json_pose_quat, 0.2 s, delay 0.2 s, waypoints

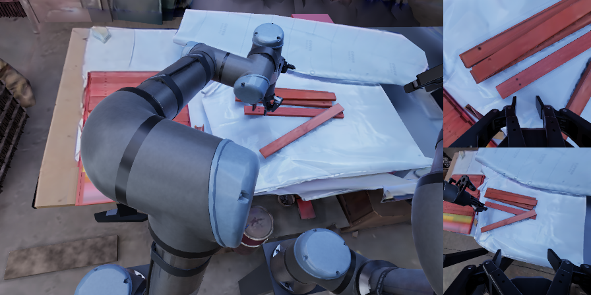R 309 -540 439, 31 23 -92, 15 -97 -19, 88. L 484 -231 191, 7 -19 -98, -65 -75 10, 40. Camera -74 85 870, 52 -19 -83, -18 -98 11
{"right": {"position": [0.309, -0.540, 0.439], "rotation": [0.109, -0.978, -0.060, -0.167], "gripper": 0.088}, "left": {"position": [0.484, -0.231, 0.191], "rotation": [0.076, 0.934, -0.342, 0.067], "gripper": 0.040}}

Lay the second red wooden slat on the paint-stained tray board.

{"right": {"rotation": [0.109, -0.979, -0.060, -0.164]}, "left": {"position": [0.406, -0.369, 0.222], "rotation": [0.051, 0.832, -0.542, 0.111]}}
